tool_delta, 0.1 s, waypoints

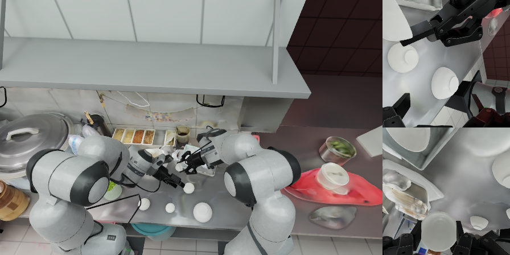R -46 1014 561, -78 63 -3, 29 32 -90, 51. L -42 1015 441, 75 59 -28, 51 -80 -33, 88. Camera 1144, 1 76 65, 100 -2 0

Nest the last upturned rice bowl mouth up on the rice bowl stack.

R525484504487517487460 L481503538520490507500
